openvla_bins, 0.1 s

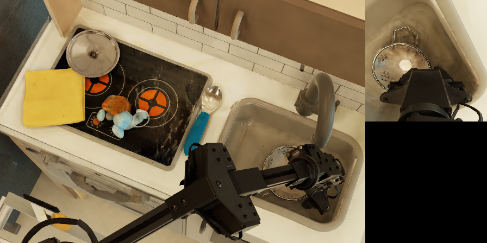R 211 125 967, -1 33 94, 53 80 -28, 28. Camera 989, 0 -32 -95

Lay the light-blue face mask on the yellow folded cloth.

128 127 126 128 128 128 141
